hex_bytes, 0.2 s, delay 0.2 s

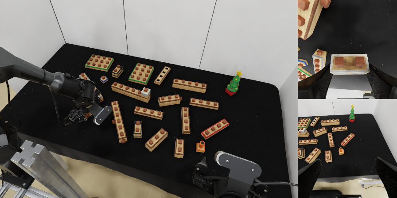R 185 486 179, 27 56 79, 94 1 -33, 101. L -250 653 480, -27 89 36, -57 15 -81, 63. Camera 736, 0 77 63, 100 0 0

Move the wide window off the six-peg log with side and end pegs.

80080080080080080000076F75881884289A66CC8B
